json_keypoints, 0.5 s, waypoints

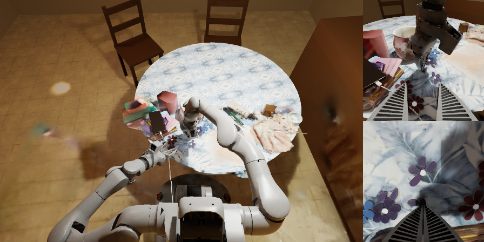R 590 44 19, 16 6 -99, -32 95 1, 0. L 437 138 143, 67 -47 -58, -57 -82 0, 59. Camera -122 35 1264, 54 3 -84, 2 -100 -3
{"right": {"points": [571.2, 36.3, 137.5, 593.6, 34.2, 19.2, 587.2, 53.2, 19.4]}, "left": {"points": [356.4, 194.5, 212.0, 414.0, 106.0, 142.5, 459.4, 170.8, 142.6]}}

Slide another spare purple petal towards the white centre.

{"right": {"points": [556.6, 32.3, 134.9, 579.6, 31.5, 16.8, 572.0, 50.0, 16.8]}, "left": {"points": [356.4, 194.5, 211.9, 413.6, 105.5, 142.4, 459.7, 171.4, 142.5]}}
